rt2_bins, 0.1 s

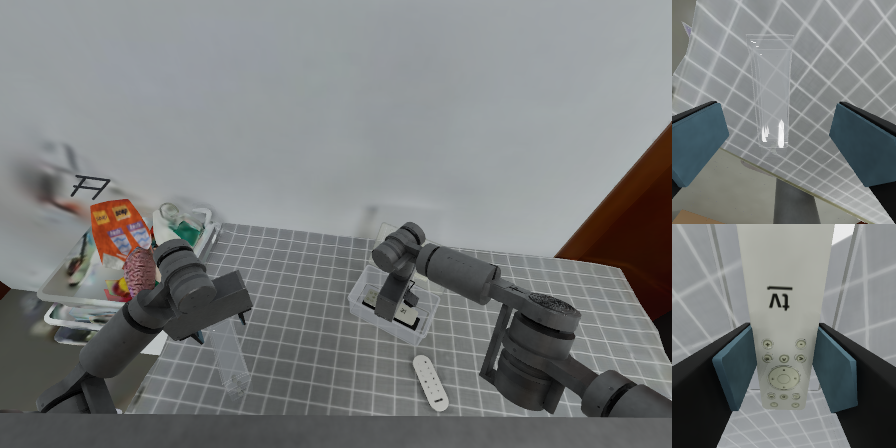R 461 -144 42, 0 0 -100, -87 49 0, 40. L 363 244 132, 6 4 -100, 48 -88 0, 82. Base. Camera 73 -2 790, 66 0 -75, 1 -100 0

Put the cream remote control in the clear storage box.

0 128 127 125 128 128 128 153 128 128 128 128 128 128 2 128 128 128
